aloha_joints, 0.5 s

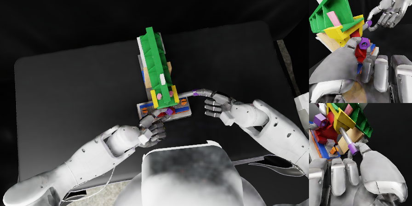R joints 28 -58 39 99 9 -14 -23, 428 -145 164, 43 90 4, -6 -1 100, 21, tips -42 -81 195, -40 -112 195, -23 -78 94, -2 -80 88, 17 -86 79. L joints 47 -46 7 102 45 -25 -11, 372 -23 145, 47 -86 16, -36 -36 -86, 30, tips -52 77 190, -52 119 192, -27 82 91, -7 83 86, 12 89 76. Camera 188 52 1101, 23 -3 -97, -13 -99 0
[0.827, -0.795, 0.126, 1.773, 0.779, -0.431, -0.184, 0.31, -0.052, 0.077, 0.190, -0.052, 0.119, 0.192, -0.027, 0.082, 0.091, -0.007, 0.083, 0.086, 0.012, 0.089, 0.076, 0.489, -1.016, 0.681, 1.735, 0.149, -0.249, -0.407, 0.23, -0.042, -0.081, 0.195, -0.040, -0.112, 0.195, -0.023, -0.078, 0.094, -0.002, -0.080, 0.088, 0.017, -0.086, 0.079]

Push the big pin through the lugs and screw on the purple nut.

[0.827, -0.810, 0.125, 1.778, 0.777, -0.423, -0.192, 0.23, -0.052, 0.077, 0.190, -0.052, 0.120, 0.192, -0.027, 0.082, 0.091, -0.007, 0.083, 0.086, 0.012, 0.089, 0.076, 0.491, -1.018, 0.678, 1.735, 0.152, -0.249, -0.404, 0.13, -0.042, -0.081, 0.195, -0.040, -0.112, 0.195, -0.022, -0.078, 0.094, -0.002, -0.080, 0.088, 0.017, -0.086, 0.079]
